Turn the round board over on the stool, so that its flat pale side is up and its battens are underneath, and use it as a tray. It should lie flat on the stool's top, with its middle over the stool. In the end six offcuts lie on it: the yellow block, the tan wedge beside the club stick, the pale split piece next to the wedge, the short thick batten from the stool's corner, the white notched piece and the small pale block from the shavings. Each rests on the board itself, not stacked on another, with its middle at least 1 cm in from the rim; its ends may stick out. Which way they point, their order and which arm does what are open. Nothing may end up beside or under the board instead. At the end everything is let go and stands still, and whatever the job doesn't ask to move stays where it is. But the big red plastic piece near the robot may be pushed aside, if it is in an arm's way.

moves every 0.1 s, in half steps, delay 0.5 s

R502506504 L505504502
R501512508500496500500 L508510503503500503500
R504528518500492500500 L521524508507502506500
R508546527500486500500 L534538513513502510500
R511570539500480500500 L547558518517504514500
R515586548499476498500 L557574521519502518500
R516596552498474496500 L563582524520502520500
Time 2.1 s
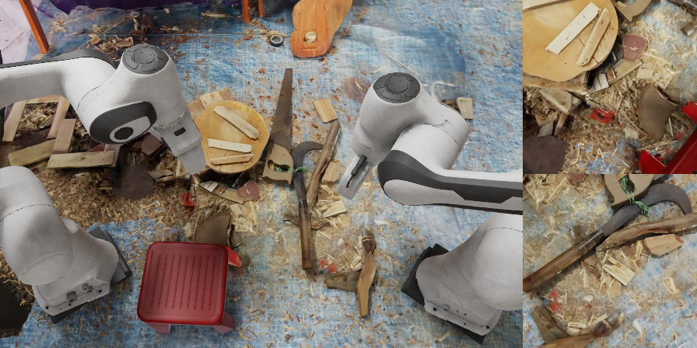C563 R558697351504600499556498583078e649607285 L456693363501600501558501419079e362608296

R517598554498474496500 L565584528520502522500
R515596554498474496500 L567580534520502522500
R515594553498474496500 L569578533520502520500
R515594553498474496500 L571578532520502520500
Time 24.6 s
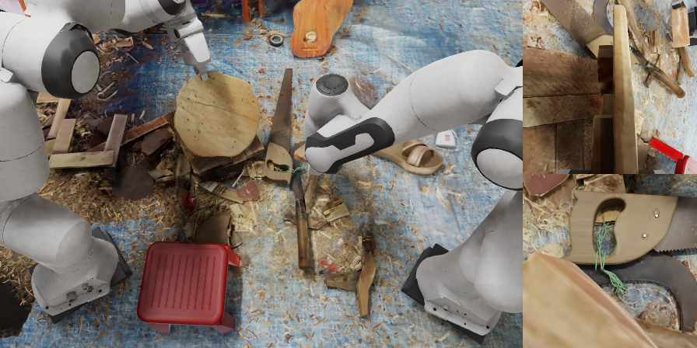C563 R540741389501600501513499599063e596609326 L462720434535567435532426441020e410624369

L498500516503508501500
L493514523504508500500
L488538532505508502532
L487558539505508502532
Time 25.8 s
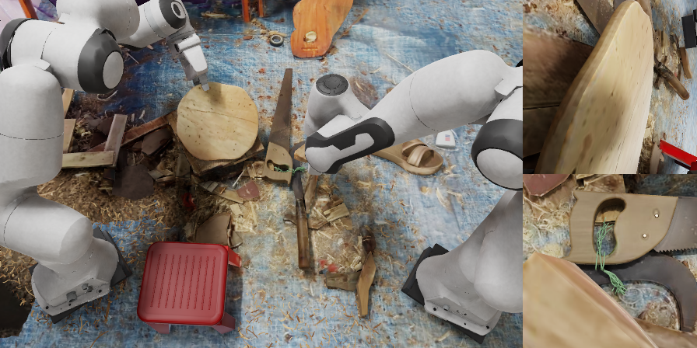C563 R540741389501600501513499599063e596609326 L460741440538562431529421446076e411641382

L500500500500500500500
L500498500
L499500498
hold
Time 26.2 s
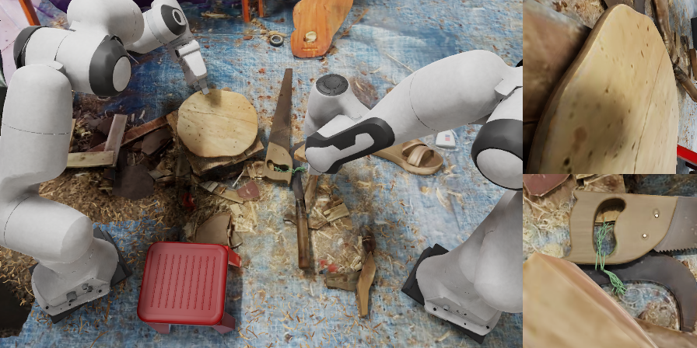C563 R540741389501600501513499599063e596609326 L459748444540560431528420447076e411648386

L499500498502504504500
L499500498502504504500
L499500498502504504500
L499500498502506505500
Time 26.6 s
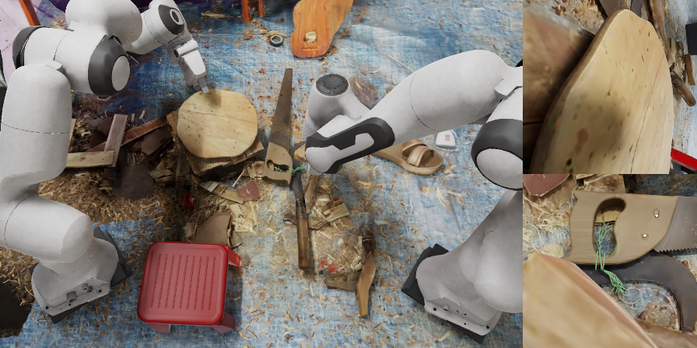C563 R540741389501600501513499599063e596609326 L459748444542559431528419449076e410648387

R496500502 L497498499502506505500
R491500504500498500500 L496498502502506505500
R478502510500494500500 L494492507502506505500
R467504515500490500500 L491488510502506505500
R454506520500488500500 L486480522502506505500
R446508526500484500500 L481472530502506505500
R443508530500482500500 L471460539504504505500
R442510532500480500500 L465450544505504507500
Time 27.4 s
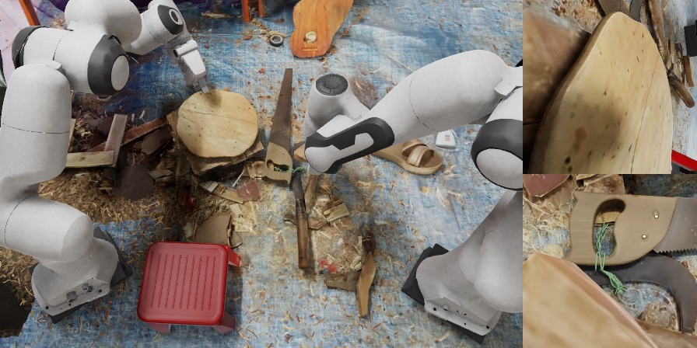C563 R539740389500600501513499599063e595609327 L459748444543558431528419449076e410648387

R443508534500478500500 L459446527507502512500
R443508534501478502500 L456448509513500518500
R441508535501478502500 L450454476516496526500
R443506534501480502500 L446456447521492532500
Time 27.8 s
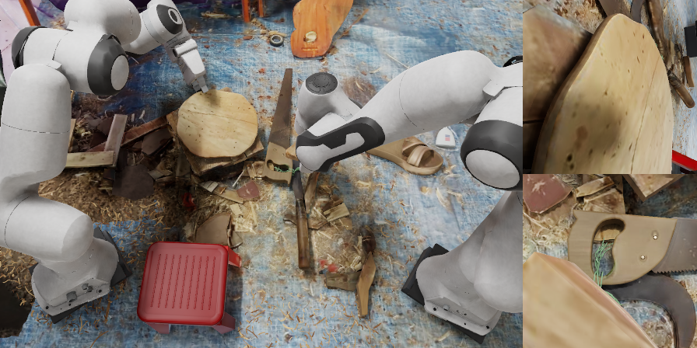C563 R531741392500600502508498600063e591612328 L457747446544558432528419449076e409648387

R444506536498480501500 L444460422524488535500
R445506538498480501500 L443460405525488537500
R443506538498478501500 L445462395526488539500
R443506538501478502500 L446464393528486538500
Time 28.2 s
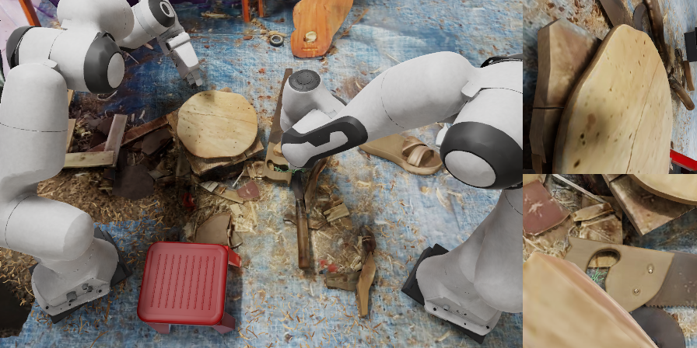C563 R523742395500600503500497600063e586615330 L453745449545560434531420448076e407645386

R441504539501478502500 L450468393527486536500
R443504538501480502500 L453470394527486536500
R443504538500480500500 L460472395526488534500
R443504540500478500500 L464474398526488534500
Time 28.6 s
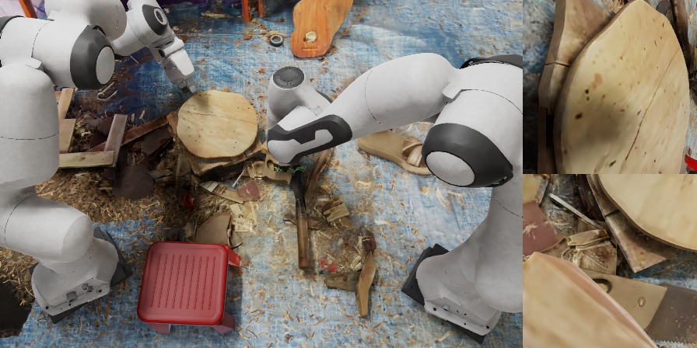C563 R514743398499600503493497600063e581619333 L447745441543571444545430445076e407633377

R442504541500478500500 L472480401527488532500
R442502541501478502500 L475484404527488532500
R441502544503478501500 L480488406527488532500
R442502543503478501500 L486490408526486530500
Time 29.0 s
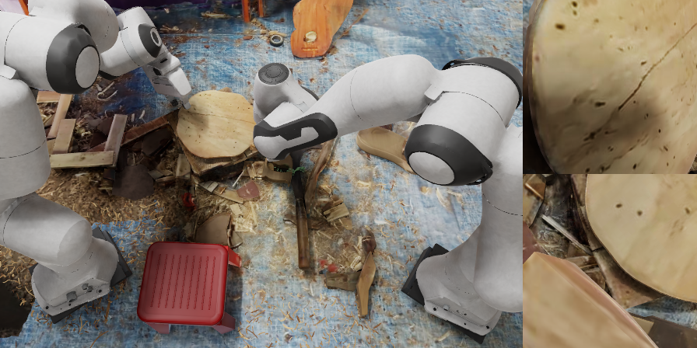C563 R505744402498600504485496599063e577624336 L442746427537582457561443444076e407620365

R442502543502476499500 L493490409528486529500
R441502544502476499500 L500490410527488527500
R441502544503476501500 L507492412527488525500
R439502545503478501500 L513494416528488525500
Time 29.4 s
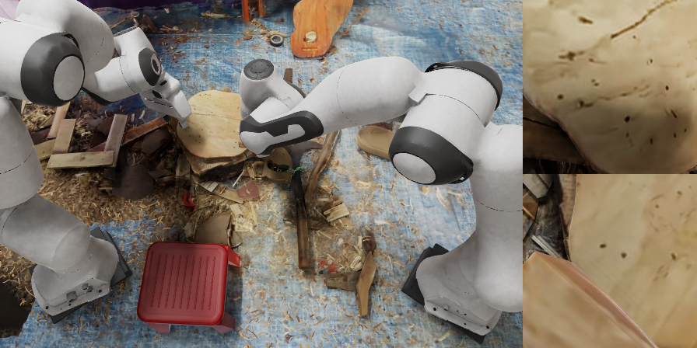C563 R497745405497600503478496597063e573629339 L439749413528591468573459446076e407613355

R442500543503478501500 L516496423528490523500
R450500540503480501500 L518494433524492520500
R458498538503482501500 L520492445522494514500
R471496533503486501500 L519484468517498508500
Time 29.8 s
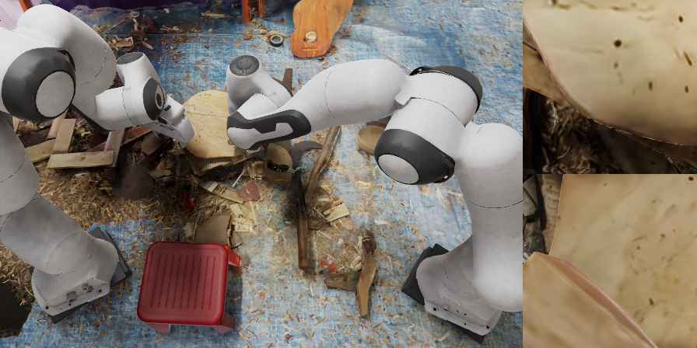C563 R487746409497600504469496595063e569636342 L437754399515597482585478451076e409609347

R476494530502486499500 L516484477515500504500
R481494526502486499500 L515484485513500505500
R480492524502486499500 L515486485513500505500
R482492523503488501500 L517486484511500504500
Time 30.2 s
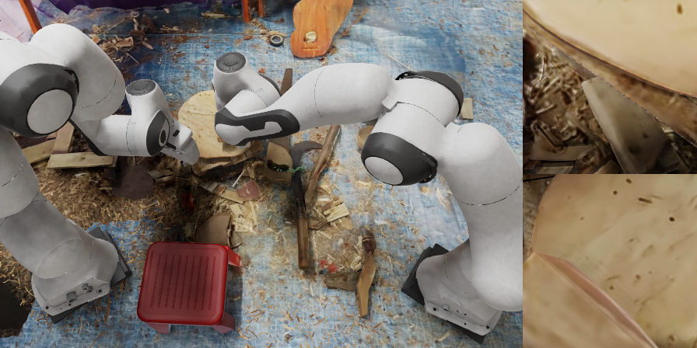C563 R480746412496600504464495593063e566641344 L438757389505599491589492456076e412608343

R484492523503488501500 L519488483511502504500
R487492521503490501500 L517488488510504502500
R489492520503490501500 L517490488510502502500
R487492521502488499500 L517492488510502502500
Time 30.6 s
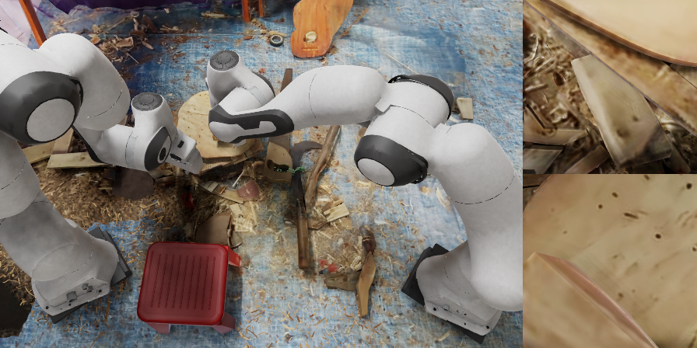C563 R477747414496600504461495592063e564645345 L439758385501600495591497459076e414608341

R489490520502488499500 L516492491510504502500
R494490520502490499500 L515490495509504500500
R496490519503492501500 L515490500506506499500
R499490518503492501500 L514490502506506499500
